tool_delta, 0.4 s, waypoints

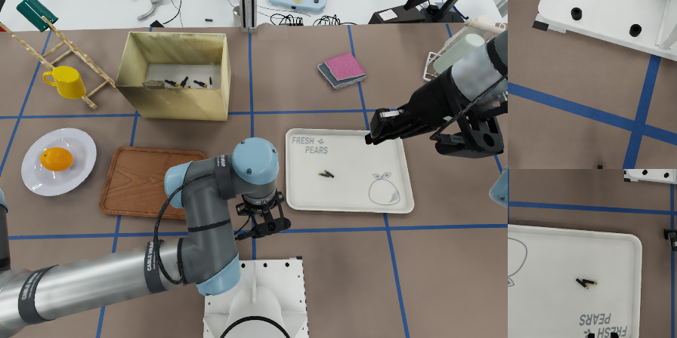R 261 418 200, -26 97 -1, -97 -26 -1, 17. L 20 630 67, 5 99 -16, -96 0 -29, 5. Camera 648, 0 95 30, 100 0 0

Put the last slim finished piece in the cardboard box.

R500500500500500500501 L484504472501500492495
